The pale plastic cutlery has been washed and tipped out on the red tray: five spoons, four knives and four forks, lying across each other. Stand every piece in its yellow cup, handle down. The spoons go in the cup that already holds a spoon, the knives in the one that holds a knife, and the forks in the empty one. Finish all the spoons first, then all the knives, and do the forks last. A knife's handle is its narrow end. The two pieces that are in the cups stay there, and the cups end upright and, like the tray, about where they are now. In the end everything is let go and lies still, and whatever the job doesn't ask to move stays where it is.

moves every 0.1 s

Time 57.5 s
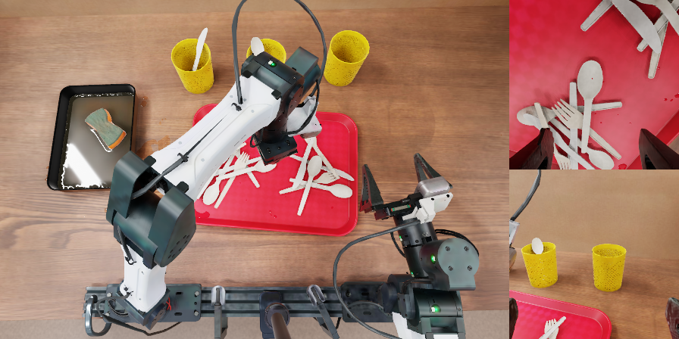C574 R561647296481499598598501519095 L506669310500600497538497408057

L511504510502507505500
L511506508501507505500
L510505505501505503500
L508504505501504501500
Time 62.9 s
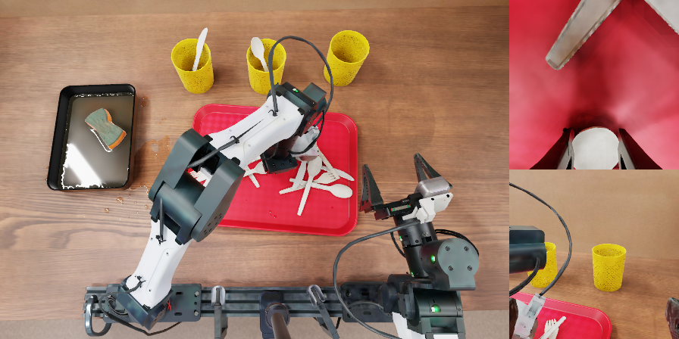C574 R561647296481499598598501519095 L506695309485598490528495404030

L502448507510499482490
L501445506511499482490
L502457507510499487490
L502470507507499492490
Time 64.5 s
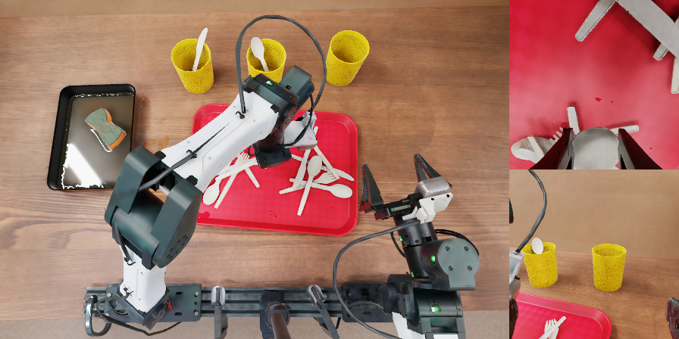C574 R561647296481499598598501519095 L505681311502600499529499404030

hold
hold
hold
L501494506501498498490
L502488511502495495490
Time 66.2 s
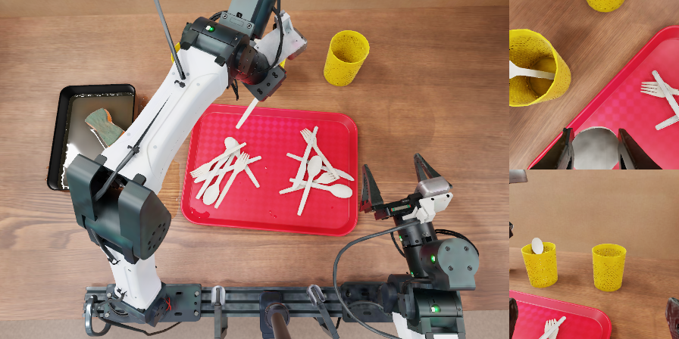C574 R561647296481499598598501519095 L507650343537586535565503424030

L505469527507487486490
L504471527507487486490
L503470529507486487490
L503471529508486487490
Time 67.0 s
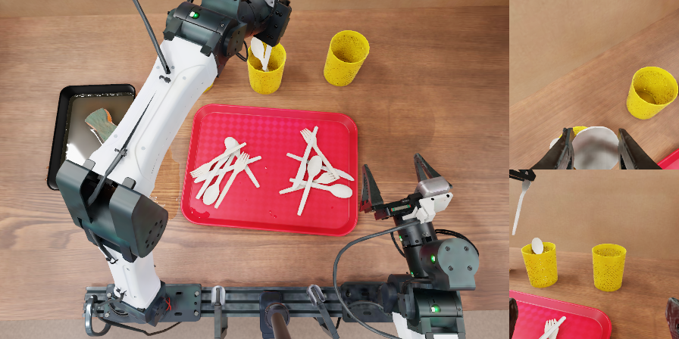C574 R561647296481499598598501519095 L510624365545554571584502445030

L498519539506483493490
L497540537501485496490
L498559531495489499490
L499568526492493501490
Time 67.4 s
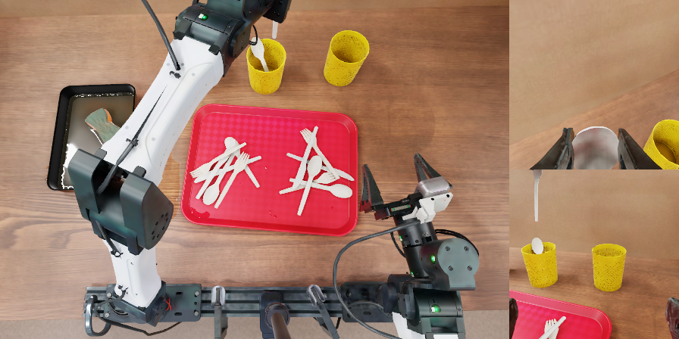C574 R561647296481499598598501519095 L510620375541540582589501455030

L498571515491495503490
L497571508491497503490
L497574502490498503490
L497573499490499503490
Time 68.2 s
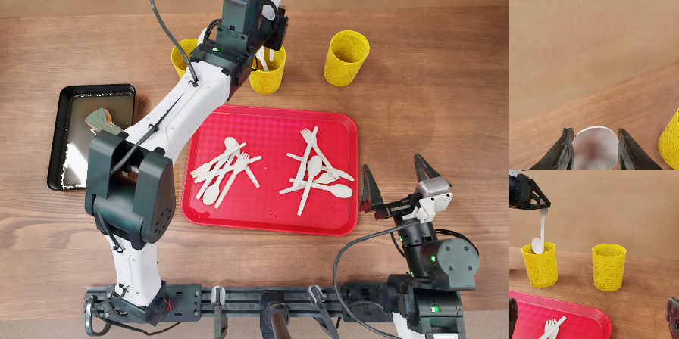C574 R561647296481499598598501519095 L509644377538541583591501458030

L496555494492499503490
L496553494492499502490
L497551495493499502490
L496556493492499503490
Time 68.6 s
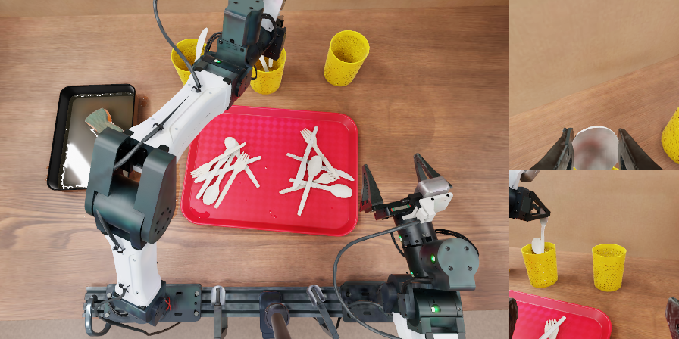C574 R561647296481499598598501519095 L509649376538540583591500458030

L497551494491499503490
L497550495491499503490
L497549495492499503490
L497552495492499503490
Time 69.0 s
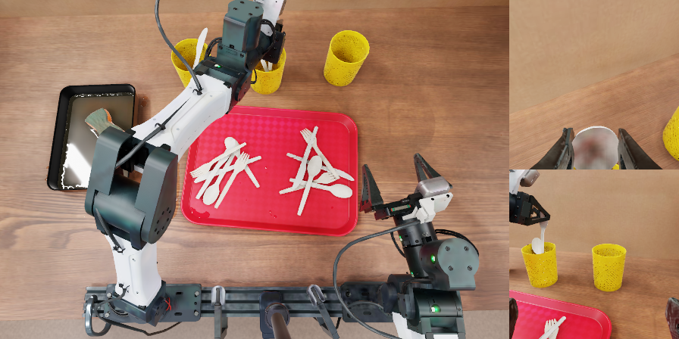C574 R561647296481499598598501519095 L509651376538540584591500459030

L497554494491499503490
L497554494491500503490
L497554494491500503490
L497552495490500503490
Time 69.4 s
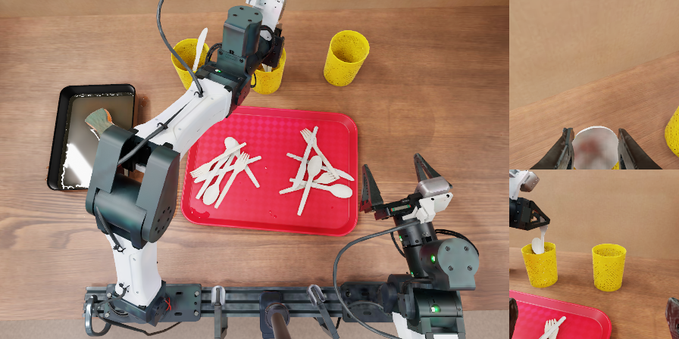C574 R561647296481499598598501519095 L508653376538539584591501459030

L497550495490499503490
L497548495491499503490
L497546495491499503490
L497546494491500503490
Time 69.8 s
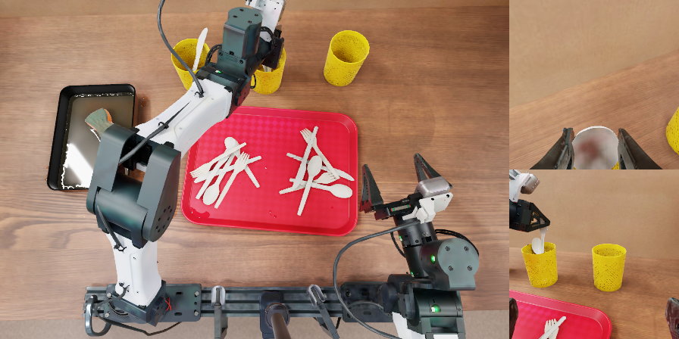C574 R561647296481499598598501519095 L508654376538540584591500459030

L498546494491500503514
L498546494491500503512
L498538496492499503510
L498522497495499502500
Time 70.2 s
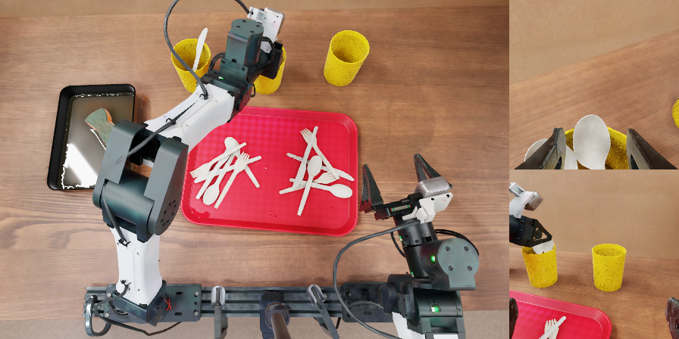C574 R561647296481499598598501519095 L508665374536547581591500459041

L499506499
hold
hold
hold
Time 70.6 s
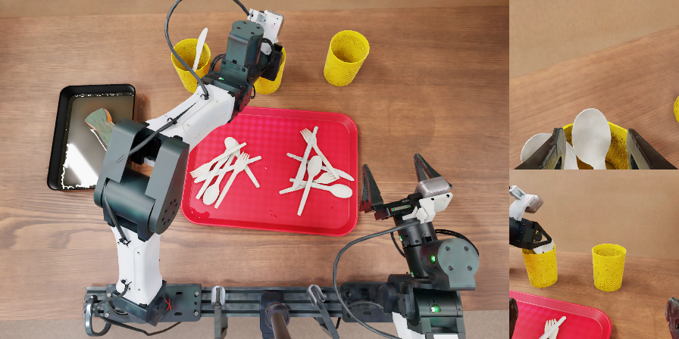C574 R561647296481499598598501519095 L507666374536548580591500459041

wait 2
L500498500
L501498500
L501498500
L501498500
L501498500
L501498500
L501498500
L501498500
L501498500
R506503501496503499500 L499494497
R513505502493506498500 L498490494501501499500
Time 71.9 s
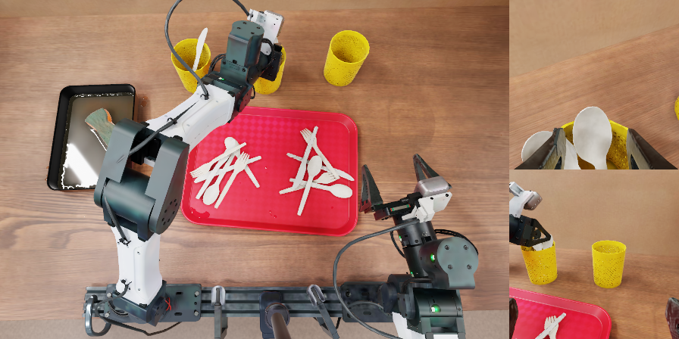C574 R561649296482503598598502518095 L507667374536548580591500459041

R522505504489509497500 L496483489
R526500504488511497500 L494475484
R528500505486512497500 L494463480502500499500
R528501505485512497500 L495458478502500499500
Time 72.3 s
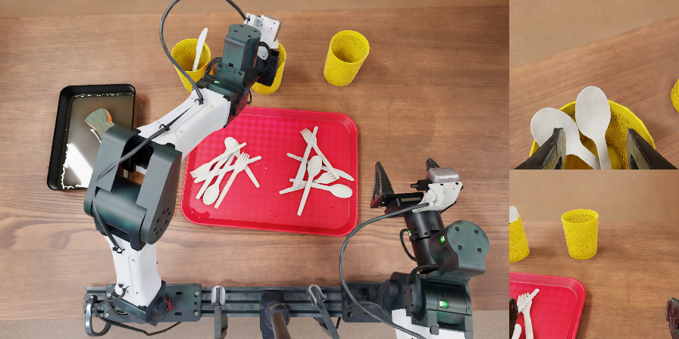C574 R570654298495522597600503504095 L505664369535551579591500460041

R531502506484513498500 L500466473497499501484
R533501506484513498500 L505476469493499503484
R534501506484514498500 L515486464489499504493
R533501506485514498500 L521487464488499504500
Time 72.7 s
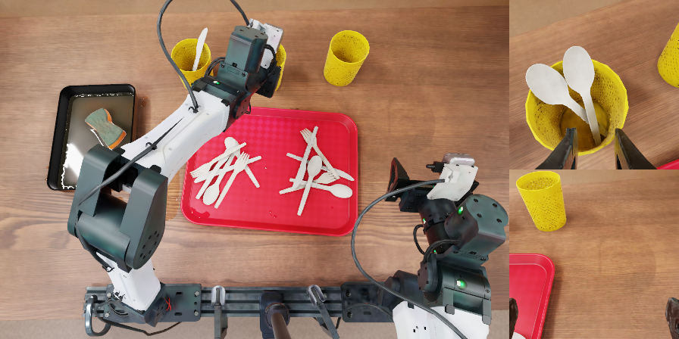C574 R580658299508544589599503490095 L505665356530567568592500460026

R530500506487513499500 L522483467489498504500
R529499505489512499500 L523476471491497503500
R520495503494508498500 L523475472491497502500
R512492502499505498500 L524477472490496502500
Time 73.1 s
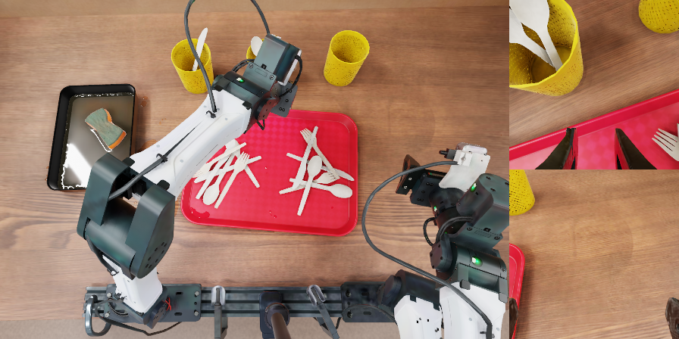C574 R587661300516556581598502479095 L511666342522582553592501460026

R507490502501503497500 L524482472489496502500
R506489502502502498500 L525490472488496503500
R505489502502502498500 L526501471486496504500
R504490502502501498500 L526508470484496505500
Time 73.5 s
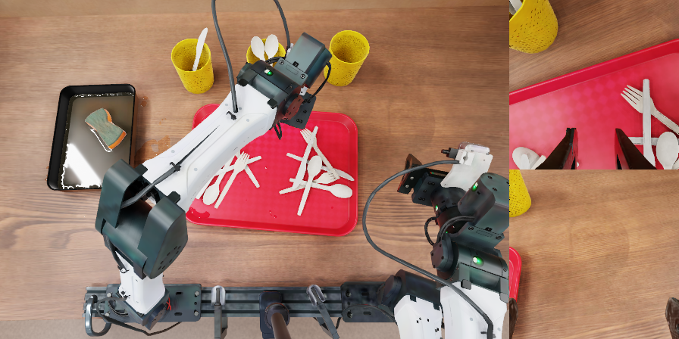C574 R587660300517556581598501478095 L516664329513592536592502462026

R503493502 L526507469484496504500
R502496501 L527505469484496503500
R502498500 L528505467483496502500
L530506466483496502500
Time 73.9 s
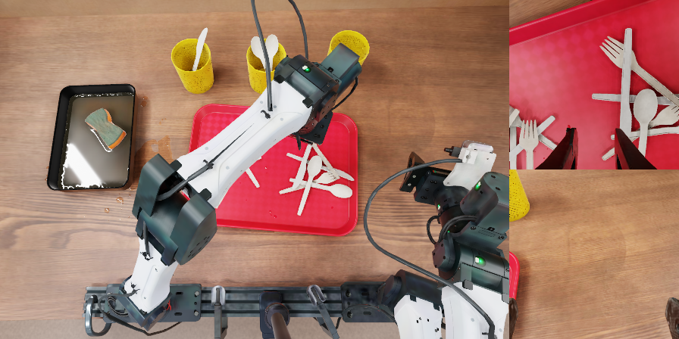C574 R588659300519555582597500478095 L521666317502599517593504464026

L529509467483497502500
L528510470485497501500
L523508478489497499500
L518509482491497499500
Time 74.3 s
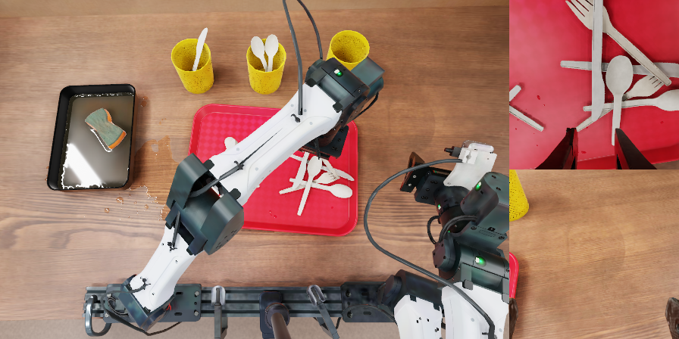C574 R588659300519555582597500478095 L527669309497600501594503466026

L515510485493498499500
L513511487494499499500
L512511488495500499500
L510510490496500499500
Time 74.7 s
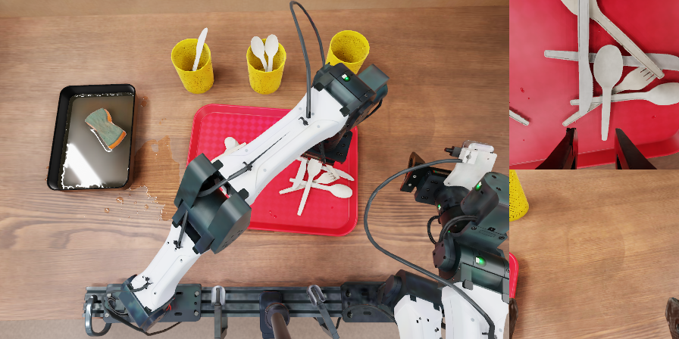C574 R588659300519555582597500478095 L529671306497600497595502467026

L508511491497500499500
L506513491497500500500
L504515491497500500500
L504514491
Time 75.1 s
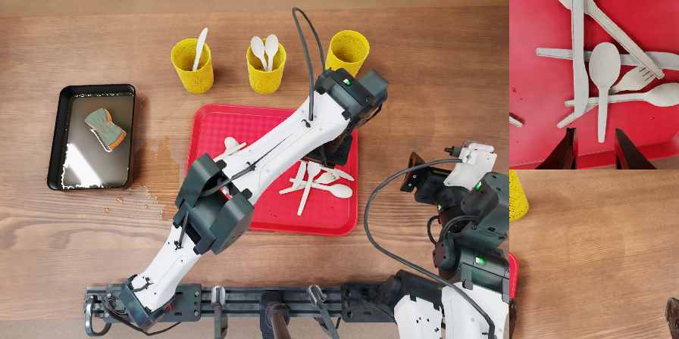C574 R588659300519555582597500477095 L529674305497600495595501468026

L503509492
L504503493
L505499494
L505499495
L505499495
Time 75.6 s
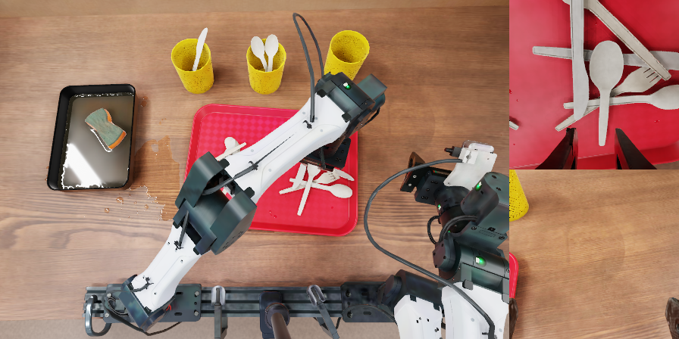C574 R588659300519555582597500477095 L529676304496600494595502468026

L505498495
L504498495
L502498497
L501498499
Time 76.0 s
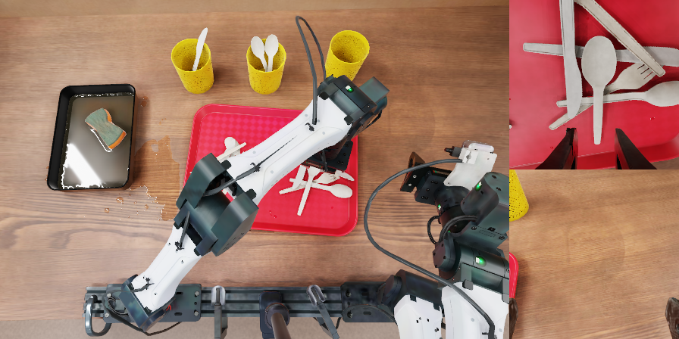C574 R588659300519555582597500477095 L530677302497600493595501468026

L500497500
L500496501
L500496501
L500496501
L500496501
L500496501
L500497501
hold
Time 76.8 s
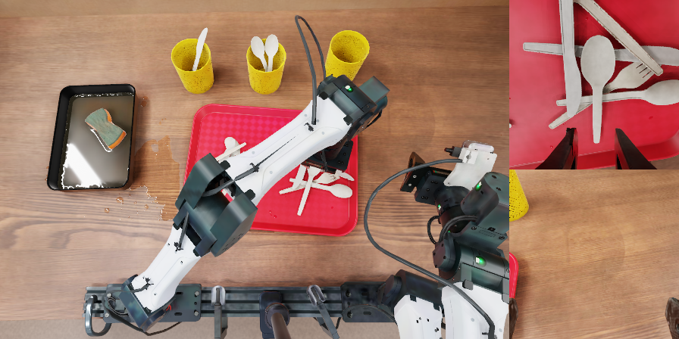C574 R588659300519555582597500477095 L530676302497600493595500468026

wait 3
L500508497497500502500
L500517494494501503500
L501528491492501503500
L501539489490501504500
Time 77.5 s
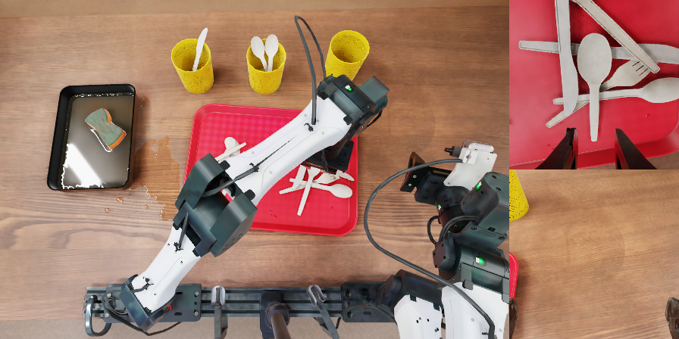C574 R588659300519555582597500477095 L531676302498600492595499468026

L498547488489501506500
L497552488490502506500
L497547490492502505500
L496540491494502505500
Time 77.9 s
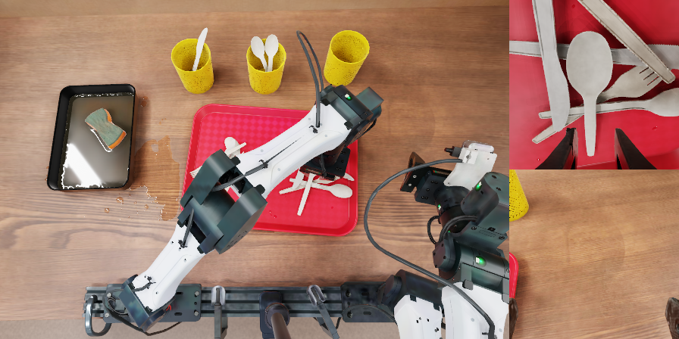C574 R588659300519555582597500477095 L531685300497599487595498468026

L496535493495502504500
L496533493495502505500
L495529493495502505500
L496527493495502505500
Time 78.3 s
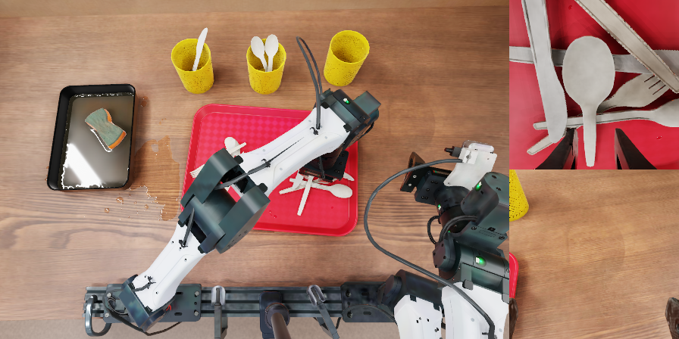C574 R588659300519555582597500477095 L531688300497599486595498468026

L496526493495502504500
L496525493495502504500
L496524493495502505500
L496522494496502504500
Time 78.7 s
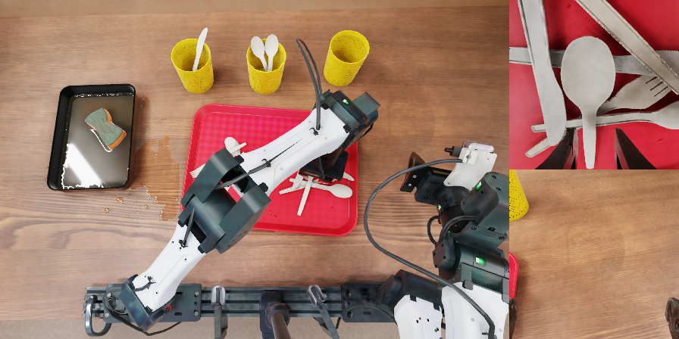C574 R588659300519555582597500477095 L531689300497599486595498468026

L496522494496502504500
L497519495496502504500
L498512496498501503500
L500505498
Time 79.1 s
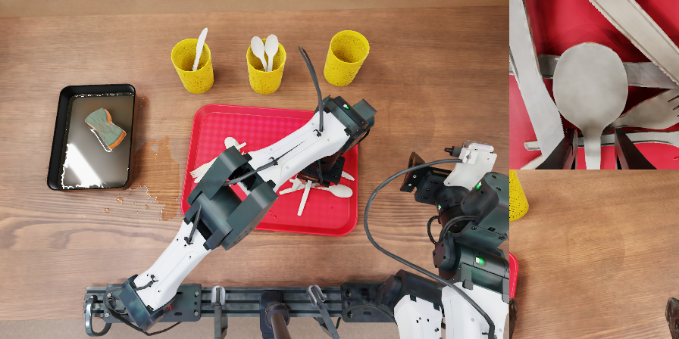C574 R588659300519555582597500477095 L530694298493598482594501467026

L501500500500501500475
L500500499500501500475
L499501501500500500492
L498501501501500501491
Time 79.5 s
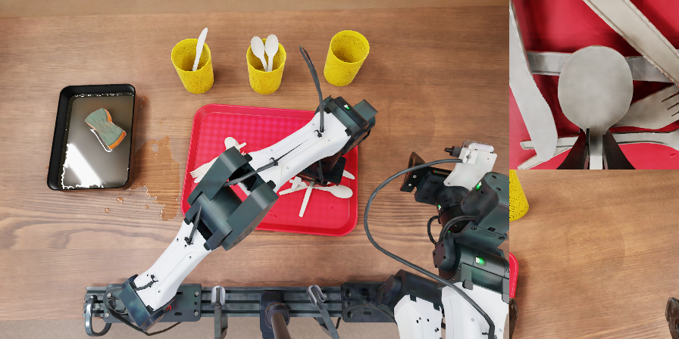C574 R588659300519555582597500477095 L531694298494598482594500467010

L498500501501500501491
L501496503
L505492506
L509483509503500499491
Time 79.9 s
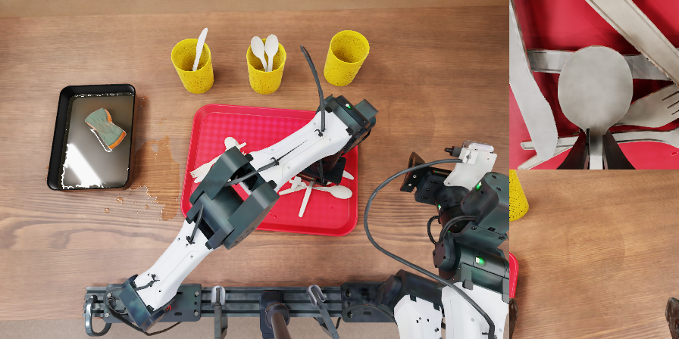C574 R588659300519555582597500477095 L531694298492598481594501466010

L512475511507500497491
L508464508512500494491
L503458505516499493491
L498451502517499492491
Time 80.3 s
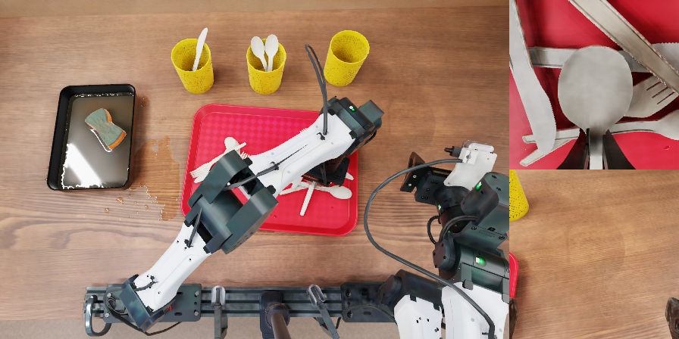C574 R588659300519555582597500477095 L531690298494599488593502464010

L496447502518498492491
L497459503513497494491
L497473504508496496491
L499483505505496497491
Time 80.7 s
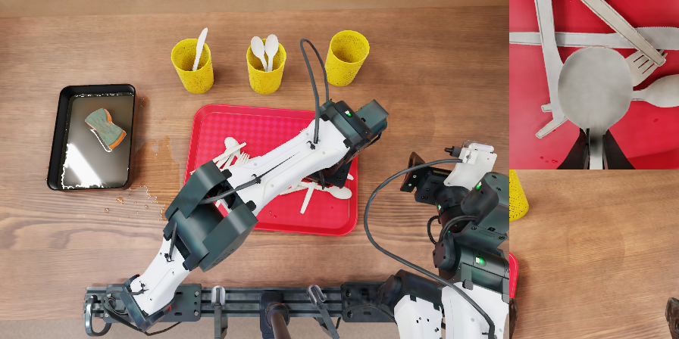C574 R588659300519555582597500477095 L531682297497600498593502464010

L499485504504497497491
L500483505504497497491
L500483505504497497491
L501483504504497496491
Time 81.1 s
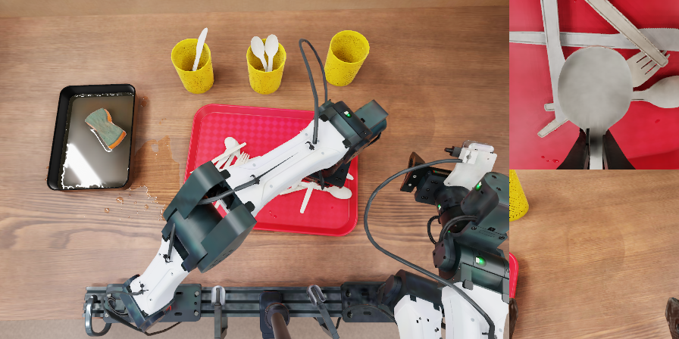C574 R588659300519555582597500477095 L530681298498600500594502465010

L501487503503498497491
L500493502
hold
L499503500
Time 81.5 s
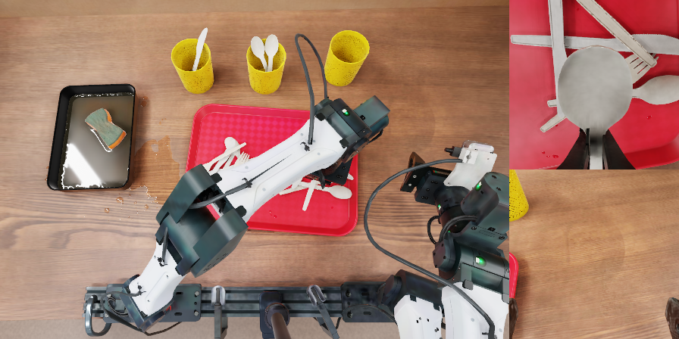C574 R588659300519555582597500477095 L531678298501600502594500466010

L499503500
L499503500
L499503500
L500502500
L500503500
L500502500
L500502500
L500502500
L498498507501501500491
L496494513504501499491
L493487524507501498491
L491480534510502496491
L489472540512502495491
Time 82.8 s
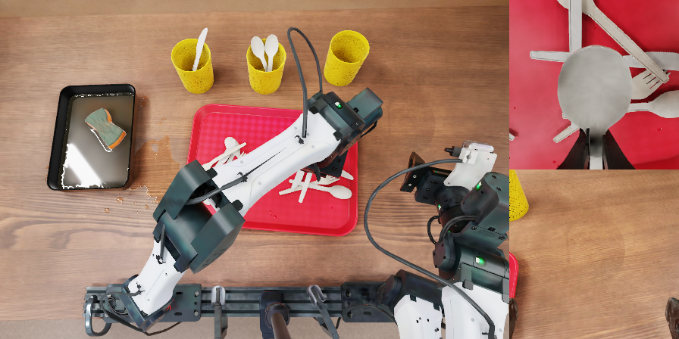C574 R588659300519555582597500477095 L529678303500600505594501467010

L491465543515503494491
L493458544516504493491
L494453545517504492491
L493453545517504492491
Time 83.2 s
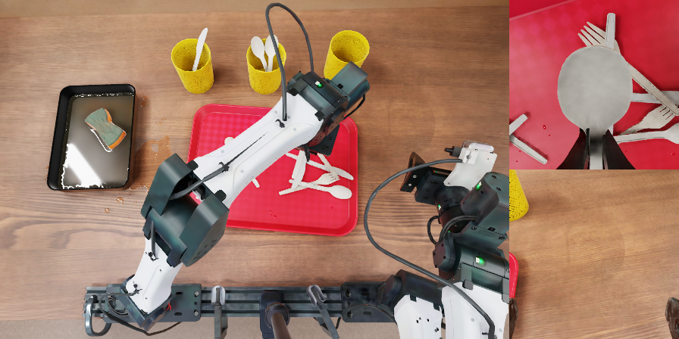C574 R588659300519555582597500477095 L524671316505598517594501467010

L492454544517504492491
L492455544517505493491
L491454543517505493491
L491453543517505493491
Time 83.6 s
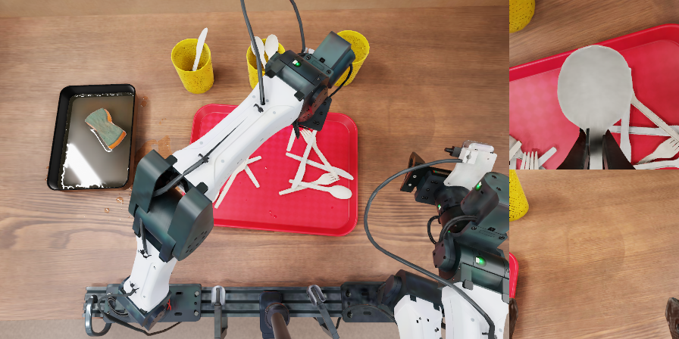C574 R588659300519555582597500477095 L521664329511595530594500466010

L490452542517504493491
L490451542517504493491
L490451541517504494491
L490452541517504494491
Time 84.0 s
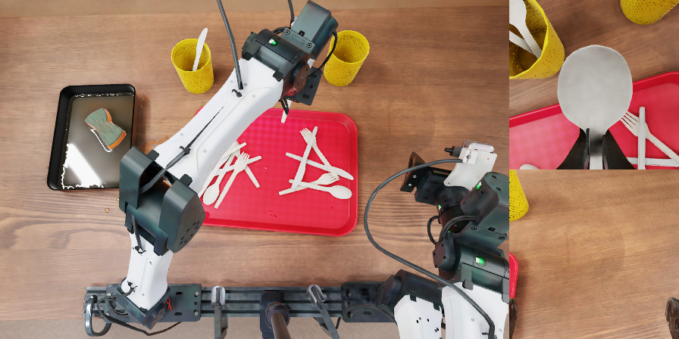C574 R588659300519555582597500477095 L518656342516589542594500465010

L491454541517504494491
L490460541516504494491
L490465542516505494491
L490473543515505494491
